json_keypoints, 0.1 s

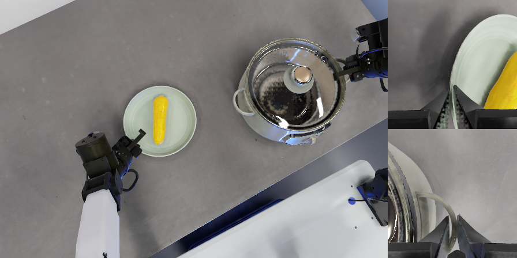R 296 -361 112, 36 -6 -93, -17 -99 0, 8. L 388 205 31, 44 -34 -83, 20 -86 47, 3. Camera 184 124 809, 21 -10 -97, -45 -89 0
{"right": {"points": [253.2, -353.6, 224.1, 298.7, -347.7, 112.3, 293.9, -375.1, 112.4]}, "left": {"points": [334.6, 246.2, 130.8, 390.2, 195.0, 36.9, 385.4, 215.1, 26.0]}}

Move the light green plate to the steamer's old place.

{"right": {"points": [253.2, -353.6, 224.1, 298.0, -351.5, 112.3, 294.6, -371.2, 112.3]}, "left": {"points": [335.6, 245.7, 126.8, 392.5, 185.9, 37.1, 384.3, 222.0, 17.7]}}
